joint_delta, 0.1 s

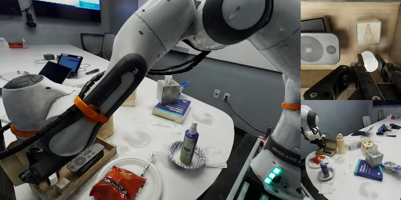R joints 36 56 16 -81 -26 139 48, 495 551 27, 10 2 -99, -27 96 -1, 25. Camera 71 564 489, 62 -65 -45, -70 -72 7

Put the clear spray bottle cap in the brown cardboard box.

R500500500500501500500479
